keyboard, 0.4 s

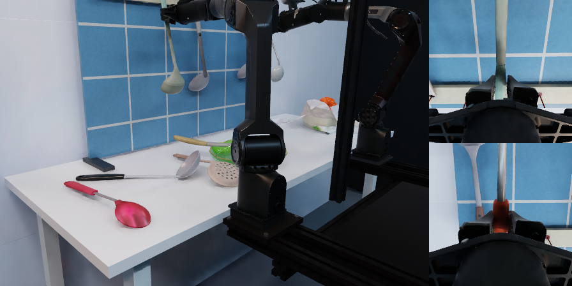R 196 -64 1365, -69 23 69, -71 -1 -70, 18. L -146 -85 1154, -70 7 71, -72 -1 -70, 19. Camera 358, 0 27 96, 100 -1 0

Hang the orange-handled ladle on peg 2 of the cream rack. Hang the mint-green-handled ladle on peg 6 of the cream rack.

R> x18 L> f1 w1 x19
